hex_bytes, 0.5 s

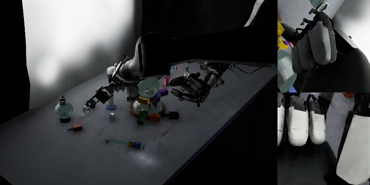R 122 624 1091, -90 44 -1, -4 -6 100, 30, tips 44 101 68, 46 45 74, 27 74 5, 40 74 -9, 51 73 -27. L -27 680 1112, 65 72 24, -32 -2 95, 16, tips 36 -94 67, 35 -50 69, 12 -75 5, 24 -76 -10, 38 -77 -26. Camera 737, 0 51 86, 100 0 0

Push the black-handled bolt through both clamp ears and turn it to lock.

7F58D28797498857DE9AA7FF80C8028007F0805800800800800800800800800800800800800800800800FFF800800800800800800800800800800800800800800800
